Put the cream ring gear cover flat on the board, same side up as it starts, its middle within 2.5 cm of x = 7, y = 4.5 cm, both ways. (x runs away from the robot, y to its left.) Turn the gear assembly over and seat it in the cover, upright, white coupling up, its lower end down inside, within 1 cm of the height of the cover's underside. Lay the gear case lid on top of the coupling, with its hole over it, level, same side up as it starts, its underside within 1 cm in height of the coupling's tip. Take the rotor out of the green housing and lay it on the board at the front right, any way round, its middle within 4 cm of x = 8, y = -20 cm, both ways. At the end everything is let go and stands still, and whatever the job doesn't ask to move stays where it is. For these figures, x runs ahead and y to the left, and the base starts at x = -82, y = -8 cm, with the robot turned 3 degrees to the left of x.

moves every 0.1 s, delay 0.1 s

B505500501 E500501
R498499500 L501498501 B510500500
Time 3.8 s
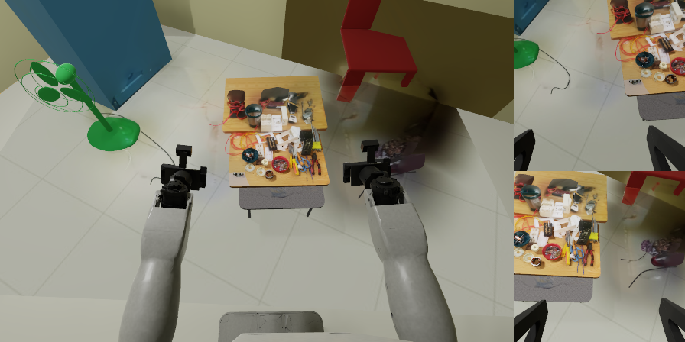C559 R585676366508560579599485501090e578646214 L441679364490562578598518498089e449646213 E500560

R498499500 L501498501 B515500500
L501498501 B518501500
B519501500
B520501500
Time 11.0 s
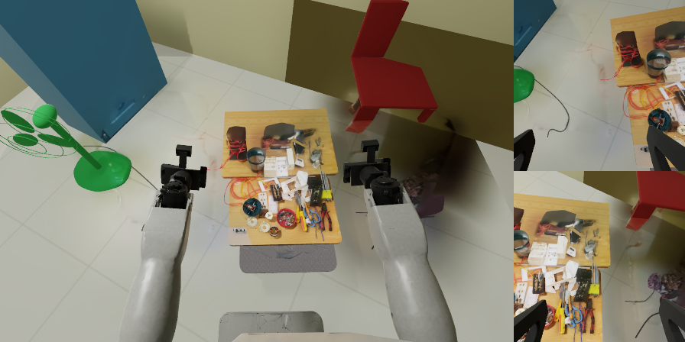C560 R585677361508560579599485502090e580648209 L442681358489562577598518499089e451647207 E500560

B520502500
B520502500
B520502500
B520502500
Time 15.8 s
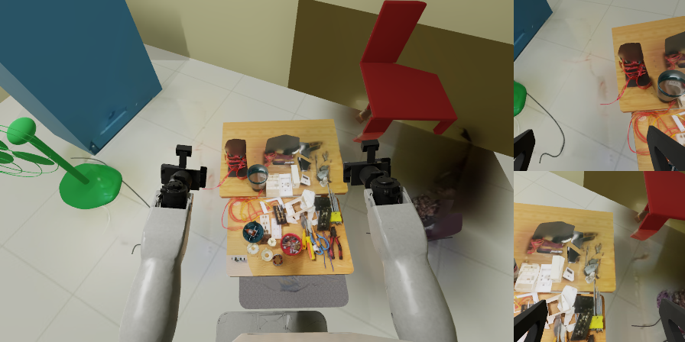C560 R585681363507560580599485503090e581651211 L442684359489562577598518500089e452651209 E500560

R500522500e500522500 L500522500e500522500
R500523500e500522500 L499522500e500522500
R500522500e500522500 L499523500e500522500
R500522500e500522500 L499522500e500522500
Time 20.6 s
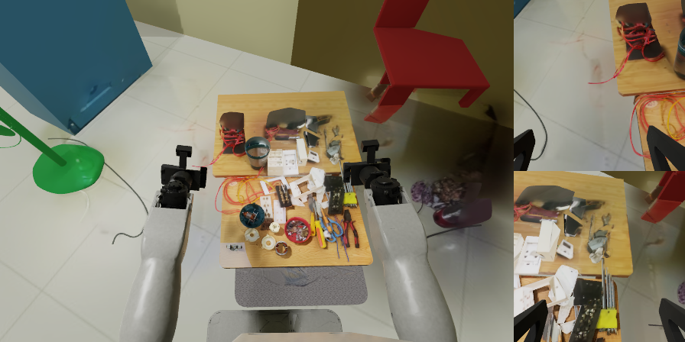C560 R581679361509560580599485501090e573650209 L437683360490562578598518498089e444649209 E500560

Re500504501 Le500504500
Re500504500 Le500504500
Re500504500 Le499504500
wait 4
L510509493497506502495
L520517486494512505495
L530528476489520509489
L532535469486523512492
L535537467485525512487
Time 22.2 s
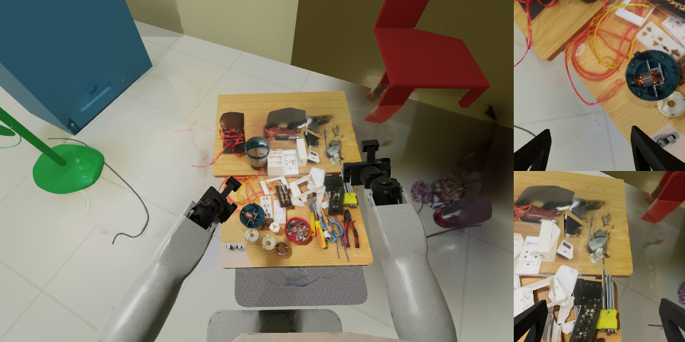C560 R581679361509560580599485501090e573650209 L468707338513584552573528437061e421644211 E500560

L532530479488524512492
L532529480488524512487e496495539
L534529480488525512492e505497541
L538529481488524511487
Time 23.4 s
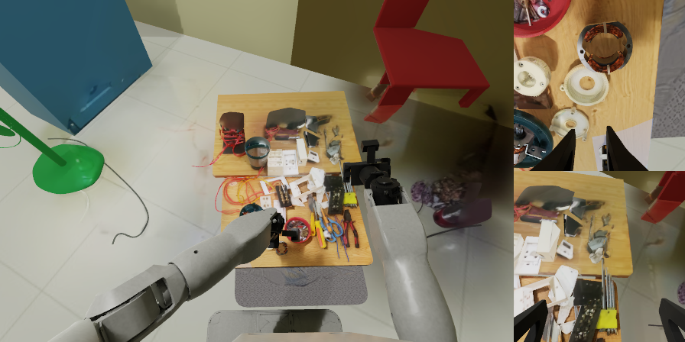C560 R581679361509560580599485501090e573650209 L506743314500600502491502400024e434641247 E500560

L501514496
L502508499
L504505500
L504502500
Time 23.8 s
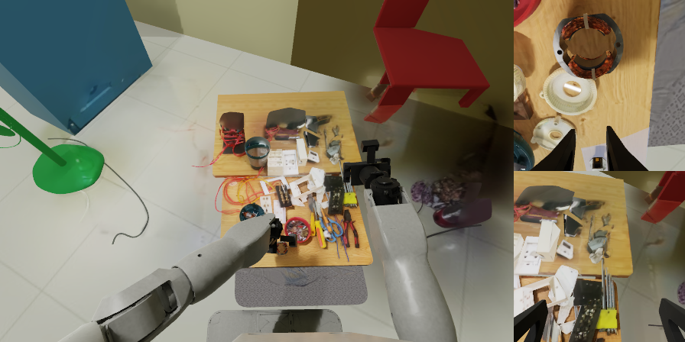C560 R581679361509560580599485501090e573650209 L505749311499600500491500400024e437642246 E500560

hold
hold
hold
L503508499
L506517498
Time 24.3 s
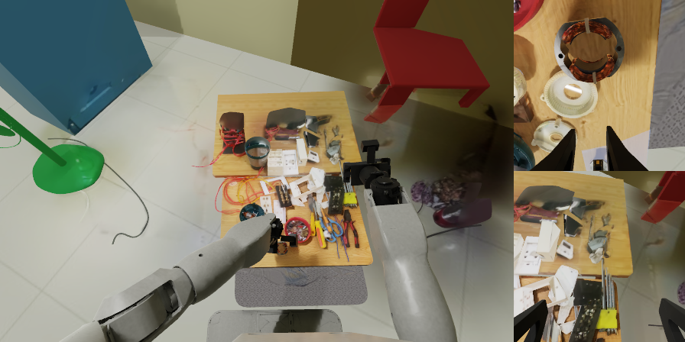C560 R581679361509560580599485501090e573650209 L505750312500600500491500400024e438642246 E500560

L506514496
L506513494
L504514497
L501515498
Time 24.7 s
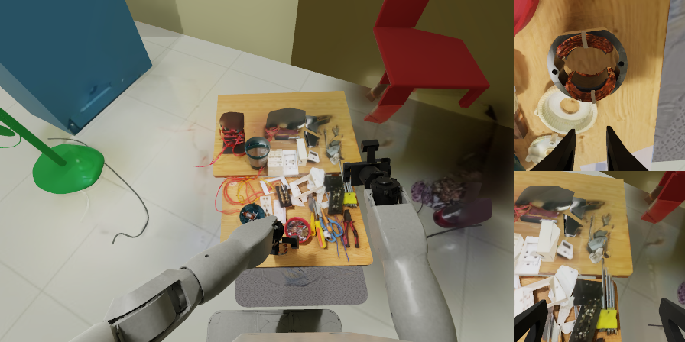C560 R581679361509560580599485501090e573650209 L507755311500600500491500400024e442643246 E500560

L502509497
L502507498
L501508499
L500509499
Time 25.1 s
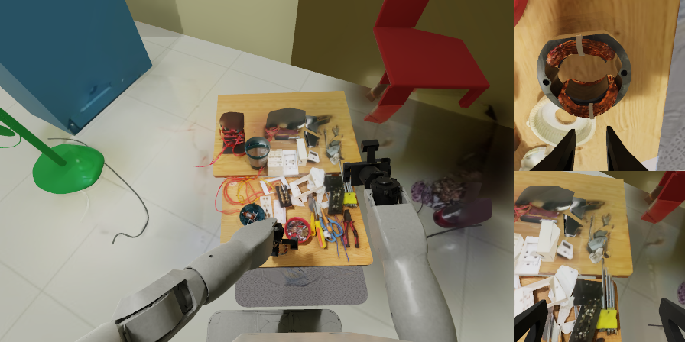C560 R581679361509560580599485501090e573650209 L507758311500600500491500400024e445643246 E500560

L501509499
L502509499
L502508499
L502504499500500500495
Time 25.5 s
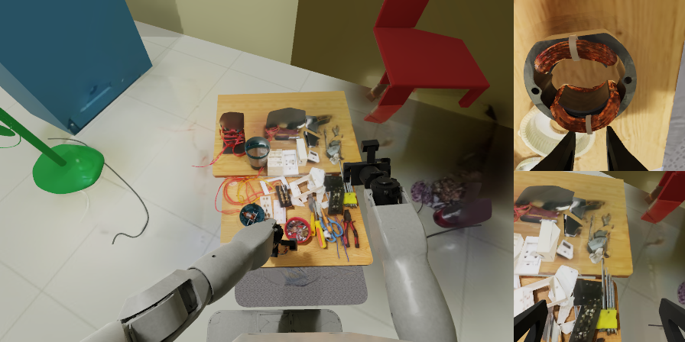C560 R581679361509560580599485501090e573650209 L506762311500600500491500400024e447643246 E500560

L502501500500500500495
L501501500500500500492
L501501500500500500492
L501501500500500500493
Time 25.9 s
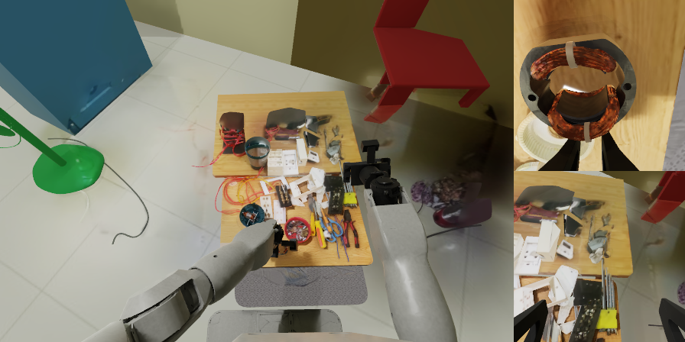C560 R581679361509560580599485501090e573650209 L507762310500600500491500400015e448644246 E500560

L500501500500500500495
L500501500500500500495
L500501500500500500495
L500501500500500500495
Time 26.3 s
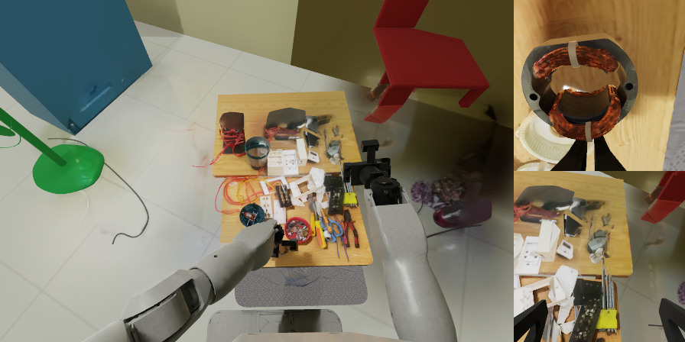C560 R581679361509560580599485501090e573650209 L507762311500600500491500400006e448644246 E500560

L500501500500500500495
L499501500500500500495
L500501500500500500506
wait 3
L496500500
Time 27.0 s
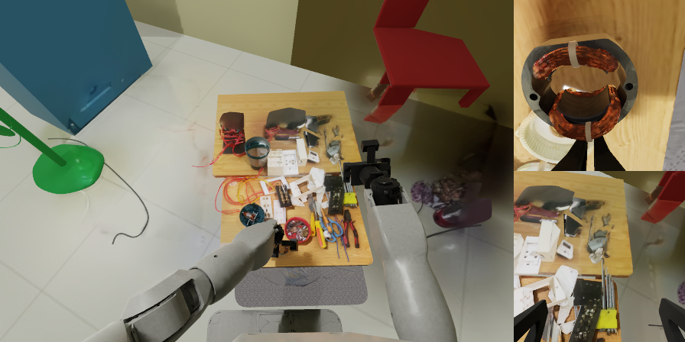C560 R581679361509560580599485501090e573650209 L507762311500600500491500400006e448644246 E500560

L493500500500499500500
L491500500
L488501499
L488490495500497500500
L489478491500496500500
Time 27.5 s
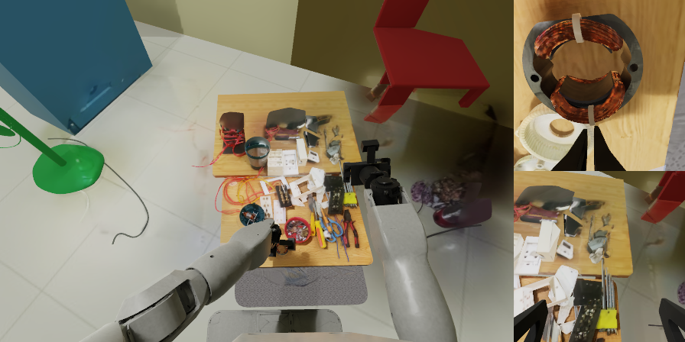C560 R581679361509560580599485501090e573650209 L504761311500600501492501400006e445643245 E500560

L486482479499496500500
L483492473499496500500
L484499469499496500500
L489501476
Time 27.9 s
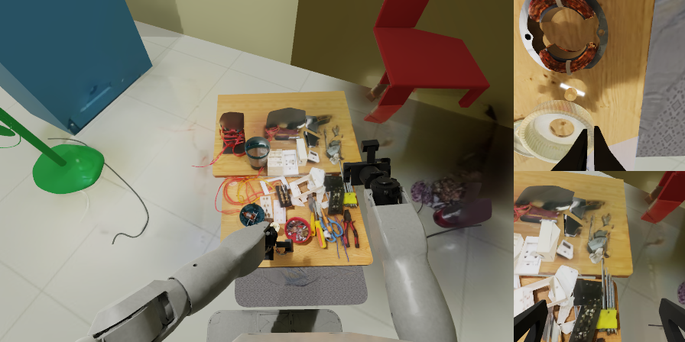C560 R581679361509560580599485501090e573650209 L500754305500600501498501400006e435644240 E500560

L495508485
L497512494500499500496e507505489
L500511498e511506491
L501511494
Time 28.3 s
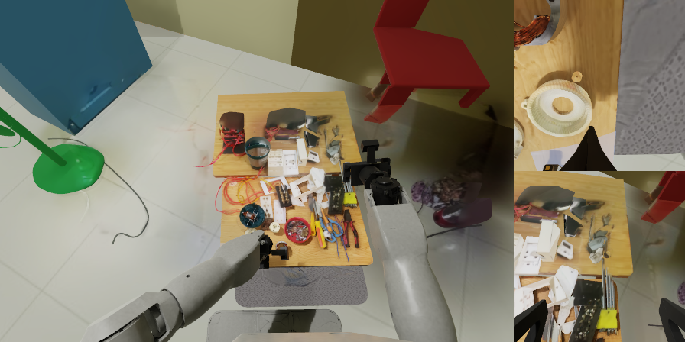C560 R581679361509560580599485501090e573650209 L497756301500600501500501400000e432644234 E500560

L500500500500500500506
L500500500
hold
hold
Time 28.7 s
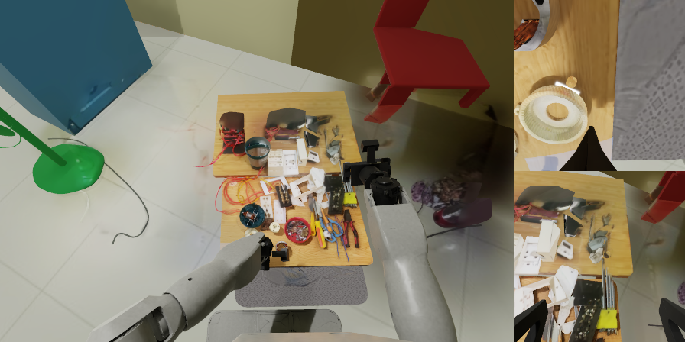C560 R581679361509560580599485501090e573650209 L497758299500600500500500400000e434645233 E500560

hold
L500501502500500500514
L502502503499500500511
L503503504499500500518
L503503505500501500511
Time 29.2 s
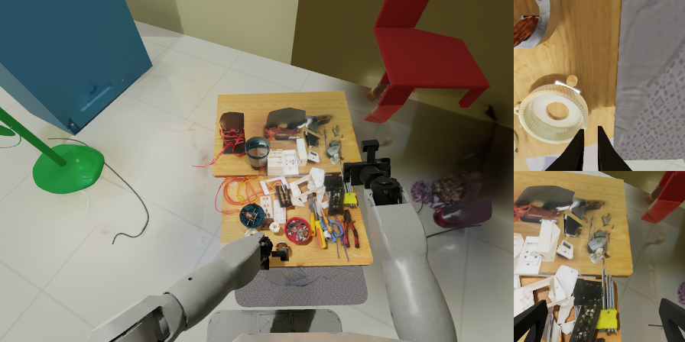C560 R581679361509560580599485501090e573650209 L497758299500600500501500400013e434645233 E500560

L505504504500501500508
L503507502
L503507500
L502507501
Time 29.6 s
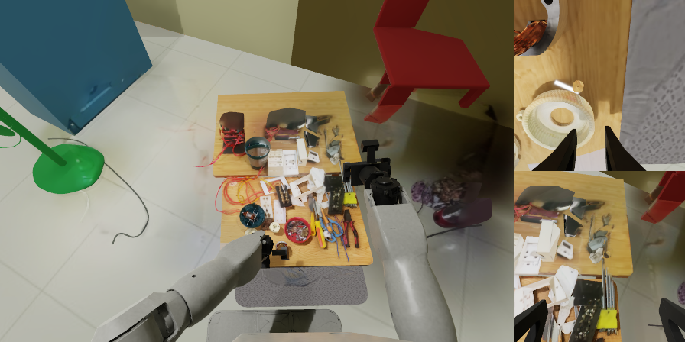C560 R581679361509560580599485501090e573650209 L498760300499600500500500400023e437645234 E500560

L502507501
L502508500e510504497
L502505501500500499495e508503497
L503502499499500499495
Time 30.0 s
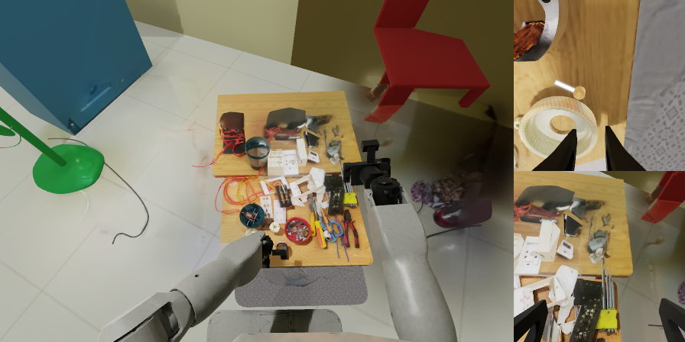C560 R581679361509560580599485501090e573650209 L498762302499600501500501400022e439646235 E500560

L502503495499501500492
L502503495499500500492
L501503496499500500493
L501502497499500500495
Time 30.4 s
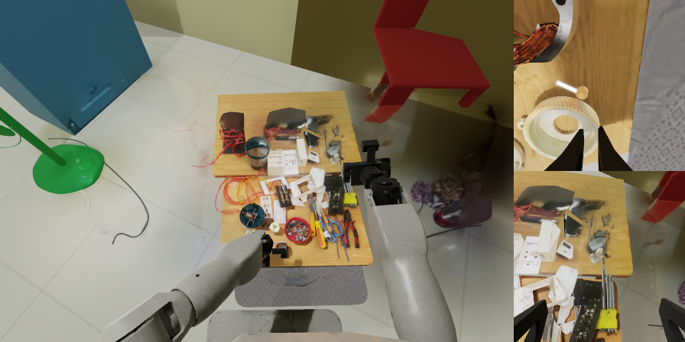C560 R581679361509560580599485501090e573650209 L498762302500600501500501400010e440646234 E500560

L501502498500500500495
L501501498500500500495
L501501498500500500495
L501501499
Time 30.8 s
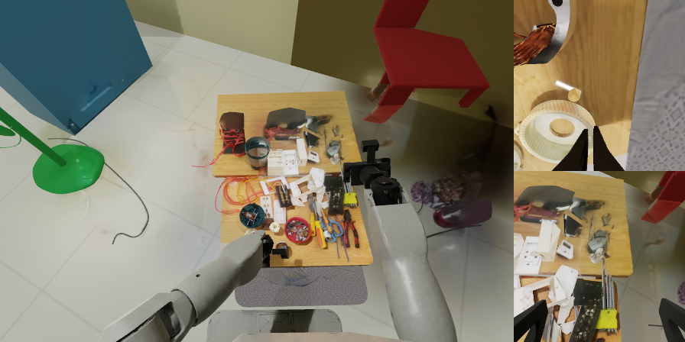C560 R581679361509560580599485501090e573650209 L498762302500600501500501400005e440646234 E500560

L500502499
L500502499500500500506
L501501499
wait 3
L499495498
L499490497
L498494495
L493500498
L492503498
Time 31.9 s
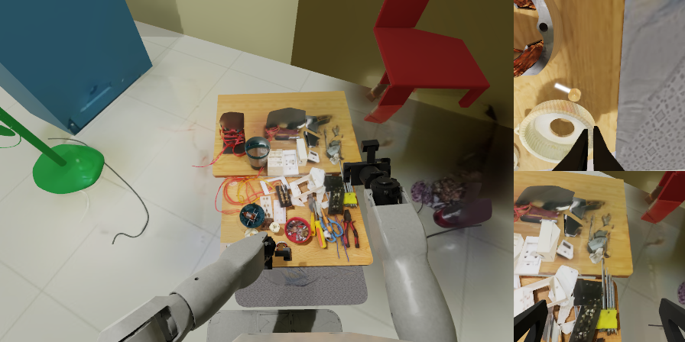C560 R581679361509560580599485501090e573650209 L500760299501600500500500400005e438646233 E500560

L493506499
L495507502
L497506504
L499503504
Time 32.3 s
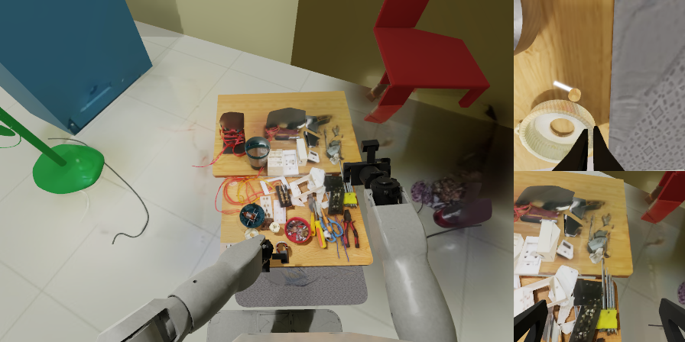C560 R581679361509560580599485501090e573650209 L498762297500600500500500400005e438646232 E500560

L500501504
L498501504
L498501504
L498501504
L498502503
L498502502
L498502502
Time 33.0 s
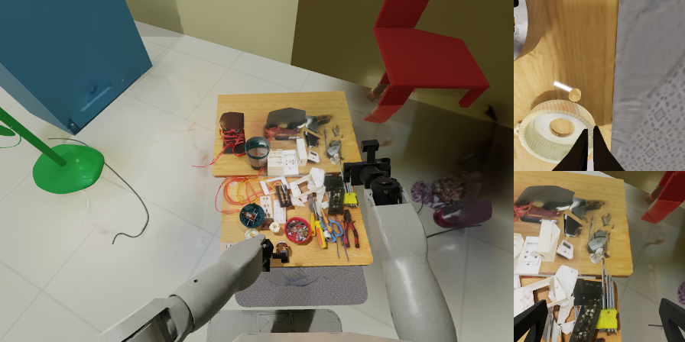C560 R581679361509560580599485501090e573650209 L498762298500600500500500400005e438646232 E500560

L497501502
L497501502
R490509496497494498500 L498501502500500500517
R480517492493489495500 L499501502500500500517
R469529486488481491494 L499501501500500500511
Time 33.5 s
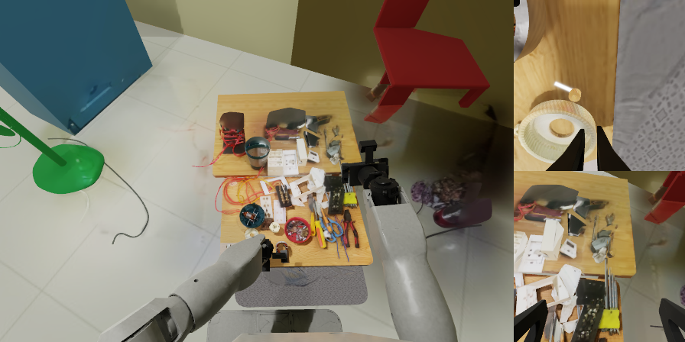C560 R577681361505561579599484506090e576649210 L498763298500600500500500400015e438646232 E500560

R467536483486477488494
R466539482485475487492 L501489501
R470534485486476487500 L501479501
R469531488487476487493 L496469503499499494500
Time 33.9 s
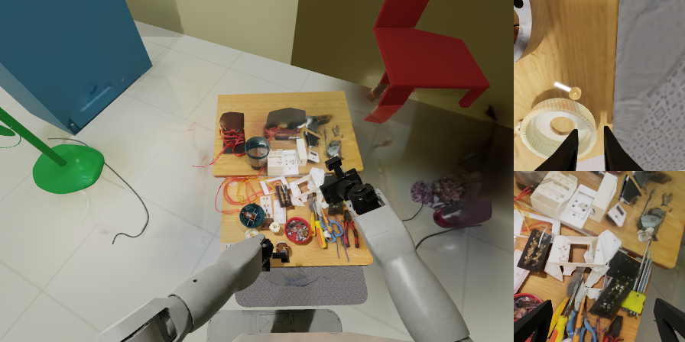C560 R559697351490577563587476543080e589647212 L498760298501600500500500400020e436646232 E500560

R469532488487476487500 L489466505498498489500
R468533489487476488493 L480473506496496480507
R469531491487476488500 L476481506495495473507e468495477
R468531492487476488493 L473486503493494470508e473496477
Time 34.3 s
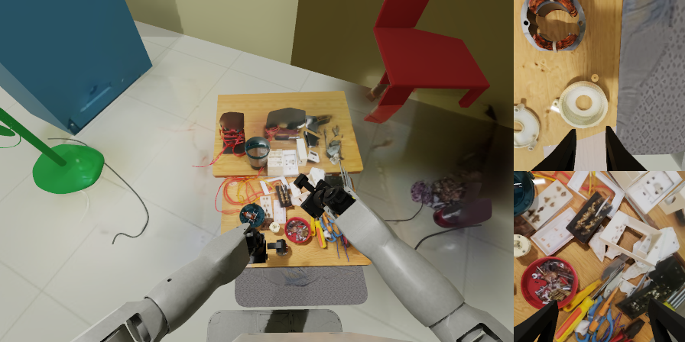C560 R542712342484590541561477575071e599643226 L497746303524597498503497400025e425644229 E500560

R465531492487475487500e489492551 L476488498493495469505
R461534490486474487494e477493553 L479487499493495469507
R456535490486473488500e466493554 L478486503493494469505
R453533492485473489493e457492555 L478485506493494469508
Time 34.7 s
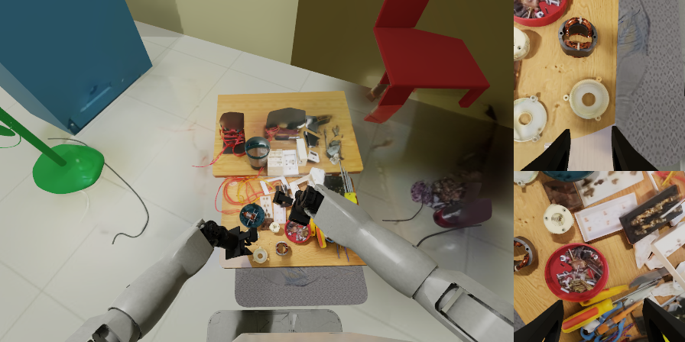C560 R530727335491598517529486595062e596639243 L488739305566575493507485401034e418642223 E500560

R457532495486473488495e448490554 L479486507494494470506
R469528501492483492500e453495535 L482485508494494469507
R477525505497492497500e460501515 L486484509494495468505
R488522504 L489485513495495472506
